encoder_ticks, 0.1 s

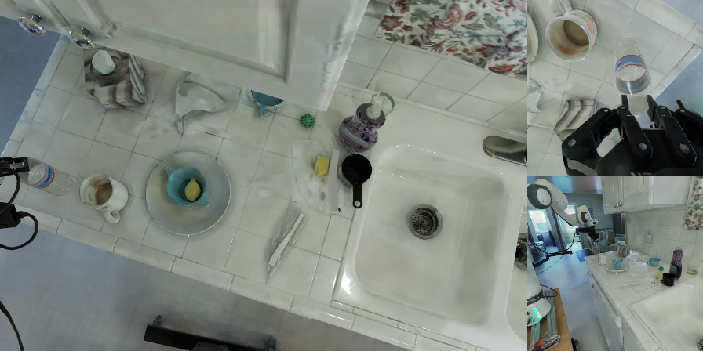R joints 11 14 25 -105 -16 136 28, 588 382 426, 33 11 -94, -30 95 1, 31. Camera 489 -162 1191, 22 4 -97, 19 -98 0
2169,2205,2337,855,1865,3599,2363,31

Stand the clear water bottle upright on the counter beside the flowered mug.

2177,2198,2332,817,1833,3640,2399,0
